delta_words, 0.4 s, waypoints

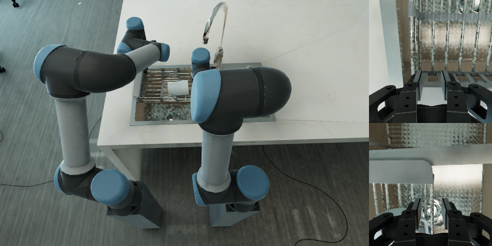R 54 934 705, 0 99 12, -2 12 -99, 26. L -234 932 869, 0 100 1, 3 1 -100, 24. Camera 989, -2 87 49, 100 2 0

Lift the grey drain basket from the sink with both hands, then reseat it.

R left 3 down 11 away 2 tipaway 0 L left 1 down 12 away 6 tipaway 0 open 1
